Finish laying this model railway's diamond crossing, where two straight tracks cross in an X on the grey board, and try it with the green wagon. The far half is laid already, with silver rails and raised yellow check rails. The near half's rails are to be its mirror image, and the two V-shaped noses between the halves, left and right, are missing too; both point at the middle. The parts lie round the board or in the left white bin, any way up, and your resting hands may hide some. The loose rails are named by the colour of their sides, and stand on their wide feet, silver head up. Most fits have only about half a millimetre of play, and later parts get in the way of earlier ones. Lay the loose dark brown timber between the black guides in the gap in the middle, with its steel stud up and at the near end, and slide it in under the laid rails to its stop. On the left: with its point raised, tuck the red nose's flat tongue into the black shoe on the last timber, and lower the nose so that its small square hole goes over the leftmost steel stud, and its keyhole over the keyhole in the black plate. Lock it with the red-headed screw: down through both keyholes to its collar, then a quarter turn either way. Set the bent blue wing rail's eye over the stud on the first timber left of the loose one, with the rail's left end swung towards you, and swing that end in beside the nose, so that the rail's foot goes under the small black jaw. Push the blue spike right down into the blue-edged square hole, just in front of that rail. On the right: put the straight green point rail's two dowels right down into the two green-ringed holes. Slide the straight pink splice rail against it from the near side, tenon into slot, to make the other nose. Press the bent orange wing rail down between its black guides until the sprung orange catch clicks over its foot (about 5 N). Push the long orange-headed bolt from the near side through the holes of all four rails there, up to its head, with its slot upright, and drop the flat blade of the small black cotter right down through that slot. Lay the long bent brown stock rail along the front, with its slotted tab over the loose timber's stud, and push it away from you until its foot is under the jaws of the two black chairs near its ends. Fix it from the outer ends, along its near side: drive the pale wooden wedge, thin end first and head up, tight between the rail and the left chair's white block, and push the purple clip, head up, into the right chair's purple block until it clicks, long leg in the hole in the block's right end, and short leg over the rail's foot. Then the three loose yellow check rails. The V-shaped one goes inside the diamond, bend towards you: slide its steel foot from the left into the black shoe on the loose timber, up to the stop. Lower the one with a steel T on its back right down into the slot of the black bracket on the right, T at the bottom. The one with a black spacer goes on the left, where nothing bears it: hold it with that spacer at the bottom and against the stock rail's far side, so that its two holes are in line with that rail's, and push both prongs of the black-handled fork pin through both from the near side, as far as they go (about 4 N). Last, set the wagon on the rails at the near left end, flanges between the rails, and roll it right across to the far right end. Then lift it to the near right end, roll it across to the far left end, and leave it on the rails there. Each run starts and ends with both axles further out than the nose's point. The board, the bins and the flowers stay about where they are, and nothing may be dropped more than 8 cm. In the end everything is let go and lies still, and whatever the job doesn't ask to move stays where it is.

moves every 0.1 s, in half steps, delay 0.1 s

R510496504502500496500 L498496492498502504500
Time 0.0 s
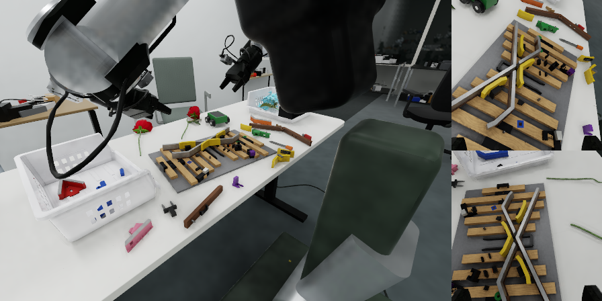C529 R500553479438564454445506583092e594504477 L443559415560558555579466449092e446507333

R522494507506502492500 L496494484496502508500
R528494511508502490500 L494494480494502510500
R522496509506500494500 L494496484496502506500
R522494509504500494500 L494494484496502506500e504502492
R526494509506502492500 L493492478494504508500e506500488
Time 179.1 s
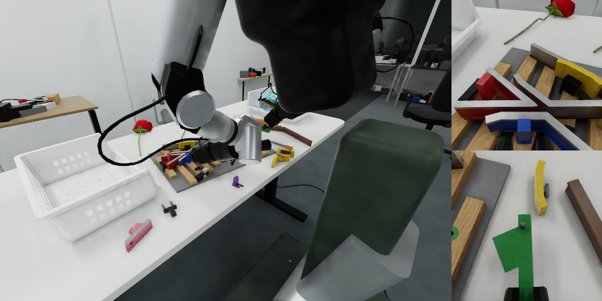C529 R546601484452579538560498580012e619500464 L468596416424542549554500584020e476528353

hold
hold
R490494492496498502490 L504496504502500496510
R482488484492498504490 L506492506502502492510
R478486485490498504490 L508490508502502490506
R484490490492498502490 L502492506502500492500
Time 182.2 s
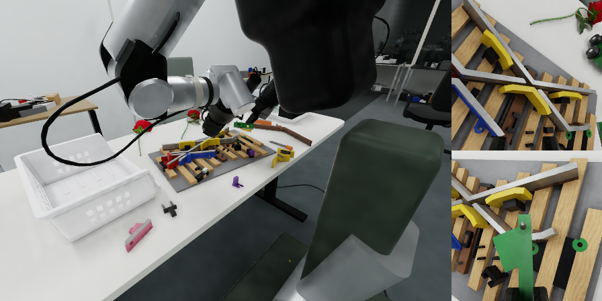C529 R522587462439579501553540575012e610495476 L485576429469571564545452575029e457519345

R480490482490498504490 L510488510504502486500
R476488481490498504490 L510482514506502484500
R476488483492500504490 L512484512504502484500
R482490486494500504490 L504488510502502490500
R482490484492498504490 L506488512504502490500
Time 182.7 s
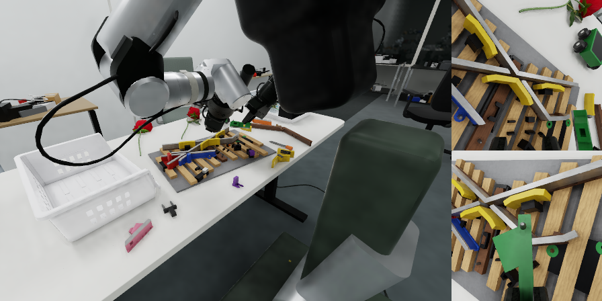C529 R518584458436577495551547572012e607495477 L488573431480572566540444573029e455517343

R480490482490498504490 L508488514506502486500
R476488485492498504490 L510486514504502484500
R478490485492500502490 L508488512504502486500
R482492486494500502490 L506488512504502492500
R484492486494498504490e496508498 L504492510502500492500
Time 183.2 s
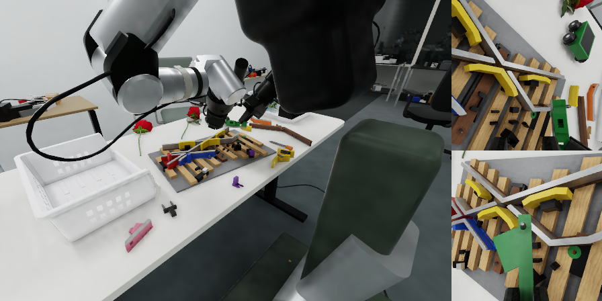C529 R514582454435575490550553569012e605495479 L490571434490572569534437570029e453516343

R484490484492498504490 L506492512504502488500
R484492488492500504490 L504492512504502488500
R484494490494500502490 L502494510504500490500
R486496490494500502490 L502494510504500492500
R486494490494500502490 L502496508502502492500
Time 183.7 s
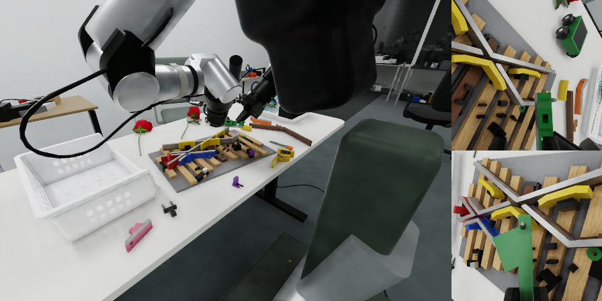C529 R510580451433573484548558566012e603496479 L492569436498570571528432568029e451514343

R490496492 L502498506502502494500
R490496492496498502490 L500498508502500496500
R490496492494498502490 L502500508502500496500
R490496496 L502500510502500494500
R492496496498500502490 L502500510
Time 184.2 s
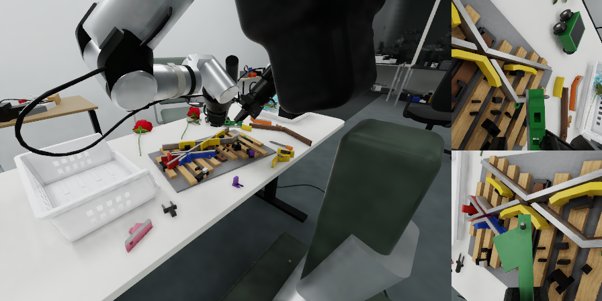C529 R508579449432571481547562564012e601496480 L493569438502570572525430567029e451514343

R492496494 L500500510502500496500
R492496494496500502490 L504500510
R490496494 L502500508502500496500
R492498494496500502490 L504500508
R492498494 L502500508500502496500
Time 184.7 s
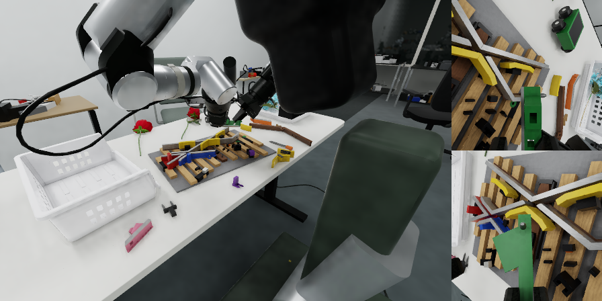C529 R507579448431570479546563562012e600496480 L493570439505569572523429566029e451514343

R492498494496500502490 L504500510500502494500
R490496494 L500498510e506504498
R492496494496500502490 L500500508502500496500e508506496
R492496494 L504500506502500494500
R496498498 L502502504
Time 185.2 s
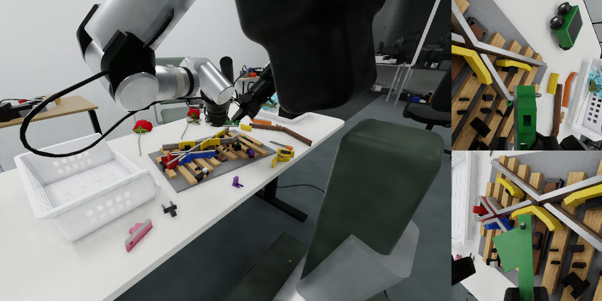C529 R505578447430568477544566561012e599497480 L494570441508568573521428566029e451514343

R496500498
hold
L502496502
L502496502
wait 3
L500506508
L500510512
L500512512502498500500
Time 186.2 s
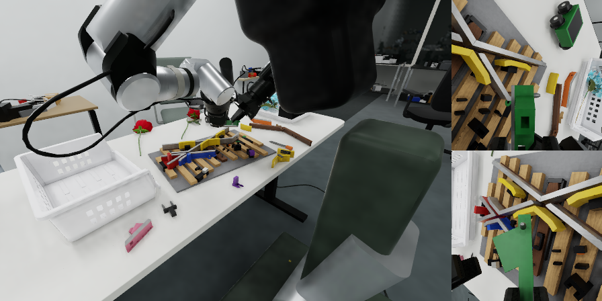C529 R505578446430568477544566560012e599497480 L494571442509568573520427566029e451514344

L502510512
L502512508
L502510508
L500508508
L500508508
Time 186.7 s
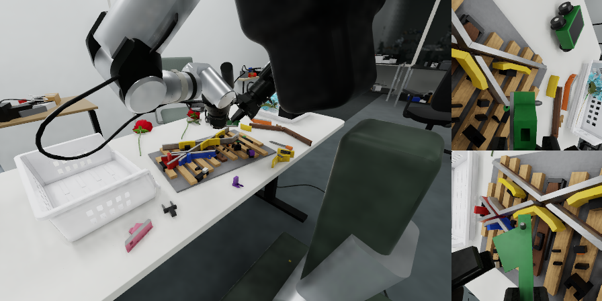C529 R505578446430568477544566560012e599497480 L494573445508567573519427565029e453516346

L500508508
L502506506
L502504504
L502506504
L502506506
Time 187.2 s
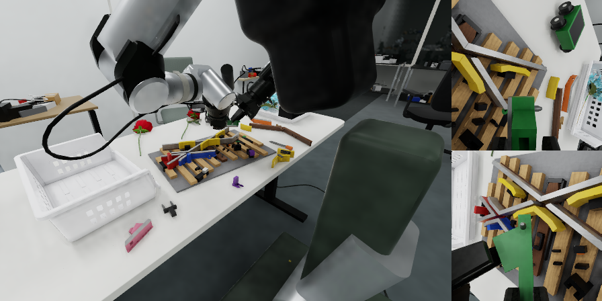C529 R505578446430568477544566560012e599497480 L494575446508567573519427565029e454517347

L502506506
L502506504
L502508504
L502508504
L502506504
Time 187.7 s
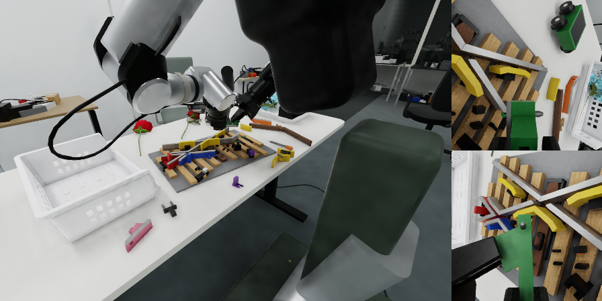C529 R505578446430568477544566560012e599497480 L495576448508567574519427565029e455517349

L502506504
L502506504
L500504502500502502480
L500502500500502502480
L502502500500500500489
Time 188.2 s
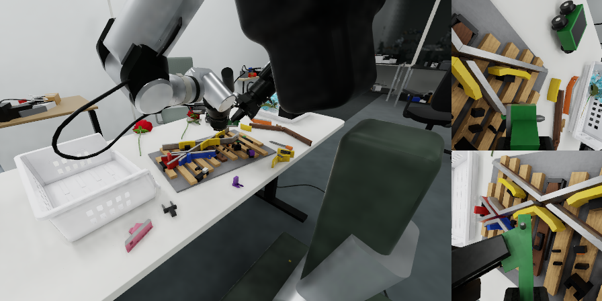C529 R505578446430568477544566560012e599497480 L495577449508567573520427565020e455518350

L502500500500500500489
L502500500500500500490
hold
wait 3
R500500500500500500514
R500500500500500500511
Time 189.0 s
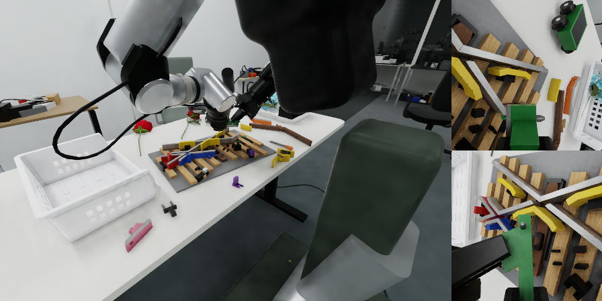C529 R505578446430568477544566560013e599497480 L495577449508567573520427565020e455518350

R500500500500500500508
hold
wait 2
R516484506
R532468511
R542464517
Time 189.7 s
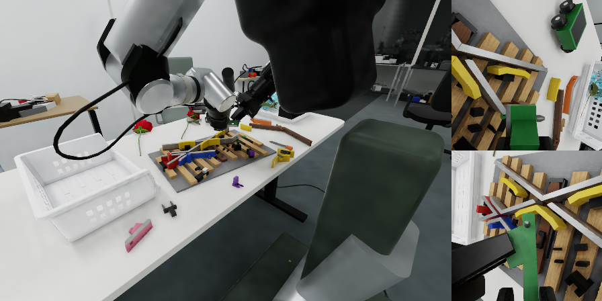C529 R506576446430567477544567560022e601495481 L495577449508567574520427565020e455518350

R542466517
R526482511
R512496508
hold
hold
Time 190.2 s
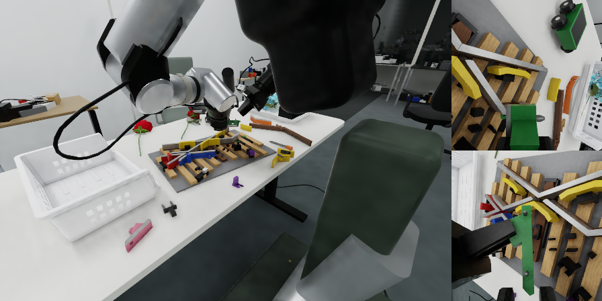C529 R512570449430568477544566560022e606488482 L495577449508567574520427565020e455518350

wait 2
R506498498506500500500 L500500500498496494490
R510494494512502502500 L500500500494492488490
R512494490512502502500 L498498502489486478490
R512496488510502500500 L500494504489482472490
R510498490510502500500 L498492504489480472490
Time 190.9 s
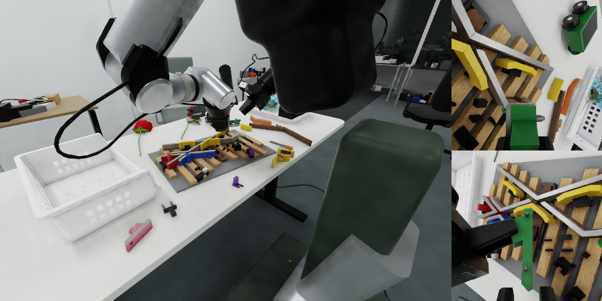C529 R514569448430569483544561566022e610489479 L495578448511571570506429571020e455517351

R508496490508502502500 L500494504487480472490
R510496490508502502500 L500494506487480472490
R510496492510502500500 L500492506487480472490
R510496492510502500500 L500494504487480472490e508506500
R508494492510500502500 L500494506487480472490e512508500
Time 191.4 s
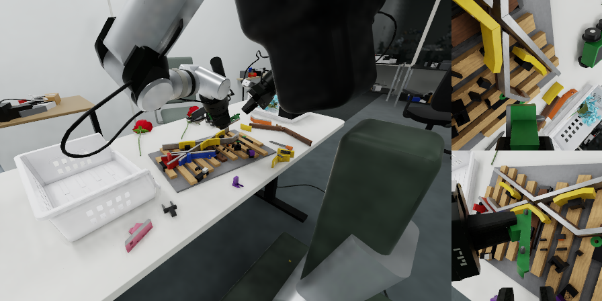C529 R516568447429570491545555571022e615492474 L496577448518575563474442577020e454517352

R508496492510500502500 L502496504487480470490
R508496492510502502500 L502496504487480470490
R508496492510502502500 L500496504487480472490
R508496492510502500500 L500494506487480472490
R506498494510502500500 L500494506487480472490
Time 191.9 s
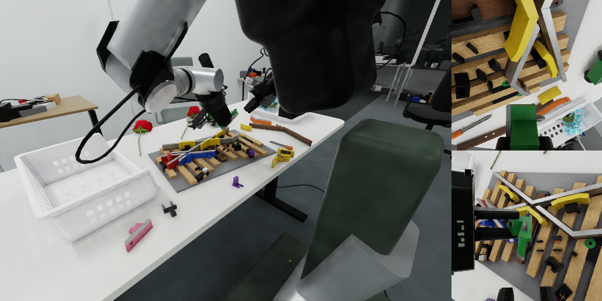C529 R518567445428569499545548575022e619494469 L496577448528577557447463576020e455518352

R504496494510500502500 L502494504487480472490
R506498494510500502500 L502494504487480470490e512510500
R506498494510502502500 L502496504487480470490e516510498
R504498494510502502500 L502496504485480470490
R504498494510502502500 L502496502485480470490
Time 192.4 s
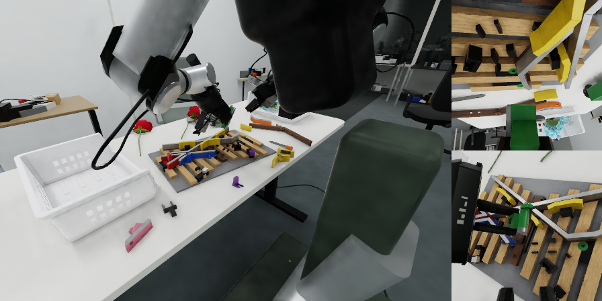C529 R520566444427568506545541579022e622497464 L496576449538576553427490567020e457519352

R500502496508502500500 L500496504487480472490
R496506496508500500500 L502496504487480472490
R492506498508500502500e503518476 L504496502487480470490
R494508500508502500500e503518474 L502496502487480470490
R496508500508502500500 L502496502485478470490
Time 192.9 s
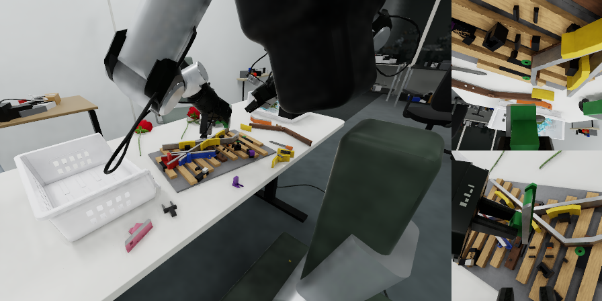C529 R519566444426567512545535582022e623500459 L497576449548571552417519552020e458520352

R494508500508502502500 L502496504485480470490
R492512500 L502496504489484476490
R490514500 L500498502492486482490e518510498
R488514502 L504496502494490484490e518510498
R488512502 L504496502494490486490
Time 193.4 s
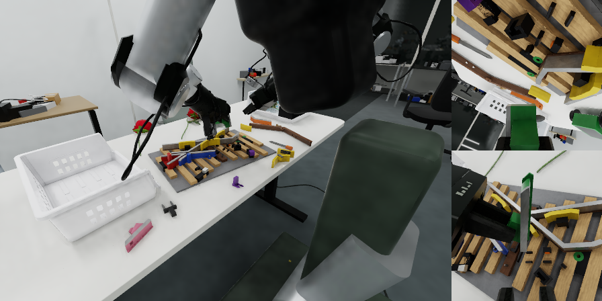C529 R517568444426565515546532583022e622504455 L497575449555565552416541536020e461521351

R488510502 L502496504494492488490
R490508502 L502498502496492488490
R492508502 L502498502496492488490
R492508500 L502498502496494490490
R492508500 L502496504498494492490
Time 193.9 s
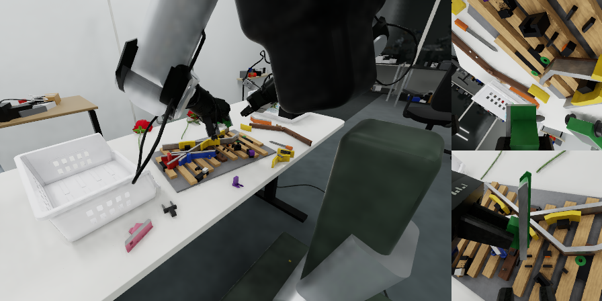C529 R515571445426566515546532583022e620506455 L497575449558562553419552527020e463522351

R492506500 L502496504498494492490
R494504500 L502496502498496492490
R494506500 L500496502498496492490
R494508502 L502498502496496492490
R494506500 L502498502496494492490
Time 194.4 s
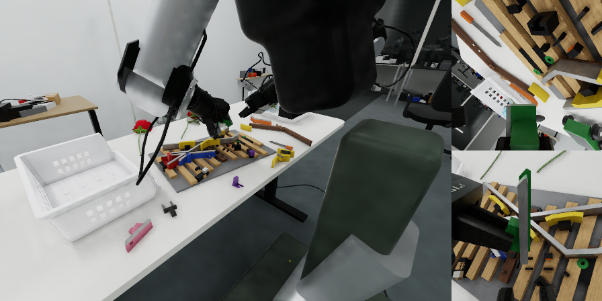C529 R513572445426565515546532583022e618508455 L497575449559560554422558522020e463523351

R492506500 L502496504498494492490
R492506500 L502496504498496492490
R492506502 L502496504498494492490
R494506500 L502496502498494492490
R494506500 L502496502498496492490
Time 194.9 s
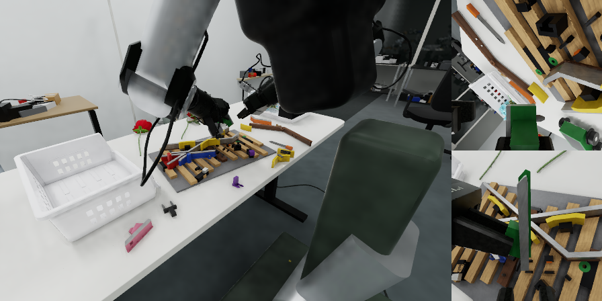C529 R512573445426565516546532583022e617509455 L497575449561558555425564517020e464523351

R496506500 L500496504498496496490
R498504500 L500498504
L502496504
L502498502
L502498502
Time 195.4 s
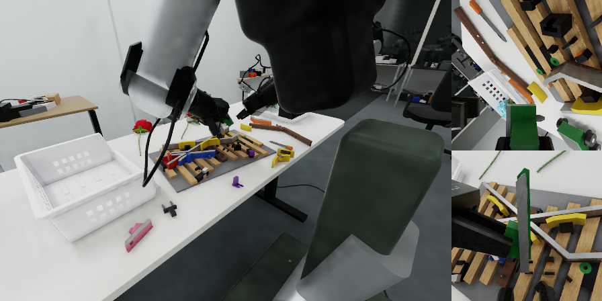C529 R511574445426566515546532583022e616510455 L497575449561557555426565514020e464523351

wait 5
R494506500
R488510502498498500500
R486512502
R488510504
R490510500
R490508500
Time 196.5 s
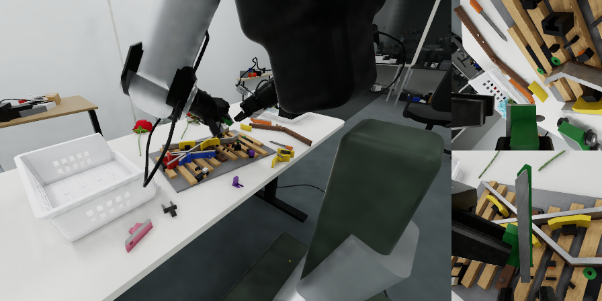C529 R509577446426566514545532583022e614511456 L497575449561557556426566514020e465524351

R492508500
R492508500
R492508500
R492506500
R496504500
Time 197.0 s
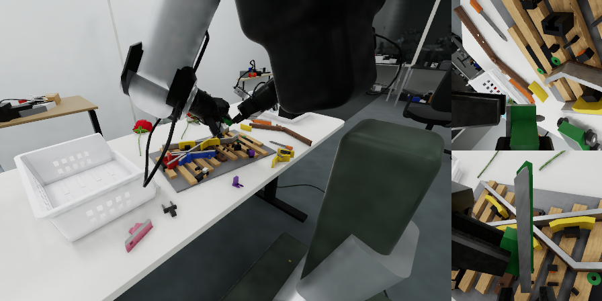C529 R506579446426566514545532583022e612513455 L497575449561557556426566514020e465524351

R496504500
R494504502
R494504502
R494506500
R494506500
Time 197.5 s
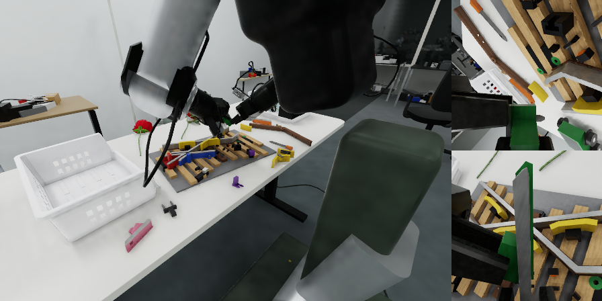C529 R505580446426566514545532583022e610514456 L497575449561557556426566514020e465524351

R494506500
R494506500
R494506500
R494502500
R498500500500500500478
